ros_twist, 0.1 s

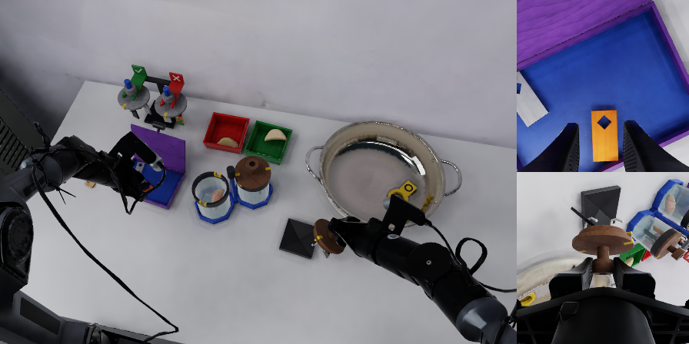R 297 -114 114, 47 49 -74, 2 83 56, 26. L 344 326 50, 32 -20 -93, -54 -84 0, 24. Camera 22 -10 796, 47 10 -88, 20 -98 0

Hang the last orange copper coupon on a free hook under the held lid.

right_twist: {linear: {x: 0.000, y: 0.000, z: 0.000}, angular: {x: 0.00, y: 0.00, z: 0.00}}
right_gripper: {position: 0.000}
left_twist: {linear: {x: -0.005, y: -0.002, z: -0.078}, angular: {x: 0.00, y: 0.00, z: -0.03}}
left_gripper: {position: 0.024}
